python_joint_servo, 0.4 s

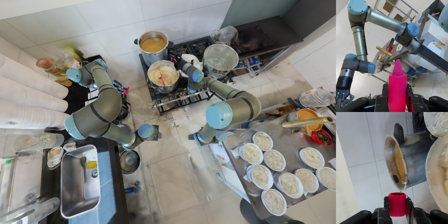R joints 106 -76 113 -202 -71 -82, 594 99 366, 77 57 -27, -35 3 -94, 24. L joints 128 -75 89 -31 -134 47, 295 470 332, -12 -97 -21, -51 24 -83, 26. Camera -67 105 996, 29 3 -96, 4 -100 -2
right.servo_j([1.851, -1.323, 1.981, -3.524, -1.231, -1.427])
right.gripper.move(0.024)
left.servo_j([2.239, -1.312, 1.557, -0.542, -2.341, 0.815])
left.gripper.move(0.026)

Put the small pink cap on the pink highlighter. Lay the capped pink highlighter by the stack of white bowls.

right.servo_j([2.058, -1.226, 1.956, -3.749, -1.195, -1.261])
right.gripper.move(0.000)
left.gripper.move(0.000)
